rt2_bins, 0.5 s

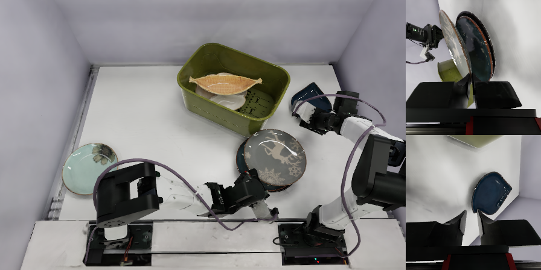R 396 -379 65, 61 23 -76, 77 -37 51, 28. L 181 -132 81, 50 -66 -55, -34 44 -83, 4. Camera -108 43 854, 49 0 -87, -1 -100 0

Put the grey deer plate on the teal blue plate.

0 128 127 128 126 129 126 177 122 138 99 148 136 124 255
